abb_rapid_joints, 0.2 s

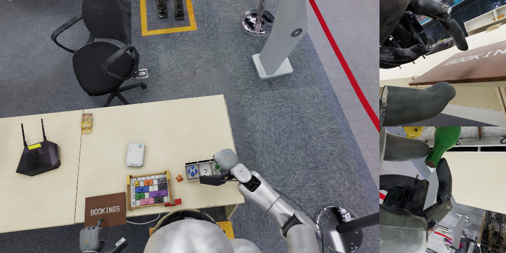R joints -31 -23 49 -84 54 17 14, 448 -145 124, 6 -4 -100, 74 67 2, 10, tips -36 153 33, -10 161 82, -19 120 31, -40 123 35, -59 115 34. L joints 25 8 14 -74 -65 34 -26, 221 388 21, 51 3 -86, -86 -5 -51, 46, tips 44 -116 94, 41 -166 121, 16 -111 61, -1 -116 67, -23 -112 66. Camera 35 -6 1305, 46 -1 -89, -6 -100 -2
T_ROB_R: MoveAbsJ [-31.1,-23.2,49.4,-83.8,54.1,16.5,13.5], vmax, fine, tool0;
T_ROB_R: g_MoveTo 10.4;
T_ROB_R: Set_thumb [-35.7,153.2,33.2];
T_ROB_R: Set_index [-9.6,160.7,82.0];
T_ROB_R: Set_middle [-19.2,120.3,30.5];
T_ROB_R: Set_ring [-39.7,123.0,35.3];
T_ROB_R: Set_little [-58.9,115.1,34.3];
T_ROB_L: MoveAbsJ [25.0,8.2,14.4,-74.2,-65.0,34.4,-26.0], vmax, fine, tool0;
T_ROB_L: g_MoveTo 45.7;
T_ROB_L: Set_thumb [44.1,-116.3,93.6];
T_ROB_L: Set_index [41.0,-166.0,121.1];
T_ROB_L: Set_middle [16.1,-110.7,60.6];
T_ROB_L: Set_ring [-1.3,-115.6,67.1];
T_ROB_L: Set_little [-22.6,-112.3,65.9];

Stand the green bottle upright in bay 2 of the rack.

T_ROB_R: MoveAbsJ [-32.2,-21.1,49.5,-88.1,53.6,21.3,17.2], vmax, fine, tool0;
T_ROB_R: g_MoveTo 5.3;
T_ROB_R: Set_thumb [-35.9,153.2,33.2];
T_ROB_R: Set_index [-9.6,160.9,82.1];
T_ROB_L: g_MoveTo 50.2;
T_ROB_L: Set_thumb [44.1,-116.6,92.9];
T_ROB_L: Set_index [41.0,-165.9,121.1];
T_ROB_L: Set_middle [16.1,-110.8,60.6];
